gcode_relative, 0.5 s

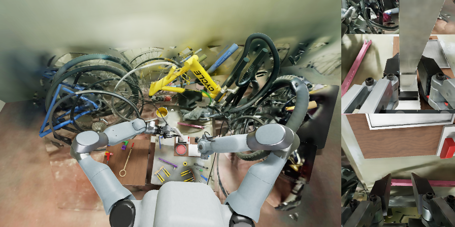R 453 -148 81, 47 -1 -88, 2 100 0, 28. L 453 0 137, -1 -92 -39, -100 1 0, 20. Camera 79 34 1187, 46 3 -89, 5 -100 -1

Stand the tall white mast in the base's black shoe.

T1 G91 G1 X0.0 Y0.0 Z0.0 A0.0 B0.0 C0.0 S27.3
T2 G91 G1 X0.3 Y0.1 Z-10.3 A0.0 B0.0 C0.0 S0.0
